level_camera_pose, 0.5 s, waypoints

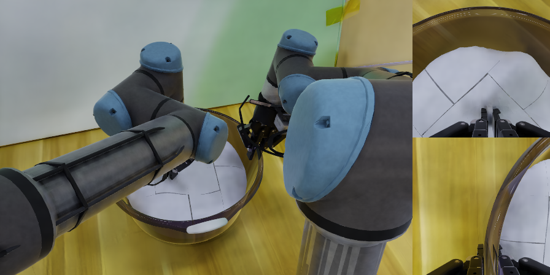R 118 732 706, -22 97 -6, -94 -23 -25, 16. L -81 716 632, 0 100 0, -82 0 57, 9. Camera 858, 0 69 72, 100 0 0
R530683426478597494406477475016 L480679408500600500418500557009

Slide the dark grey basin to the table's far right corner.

R530683427478597494406477475000 L477628406500600500418500557000
